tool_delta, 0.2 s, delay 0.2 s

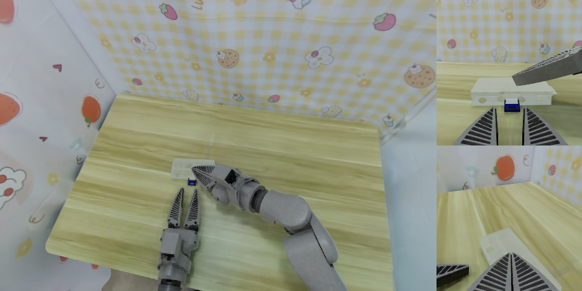R -113 663 223, -72 49 48, 55 -1 84, 0. L -138 693 158, 9 24 97, 100 0 -9, 36. Camera 707, -6 91 42, 100 7 0

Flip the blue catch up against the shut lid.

R492500500500499501500 L501505511503500499499
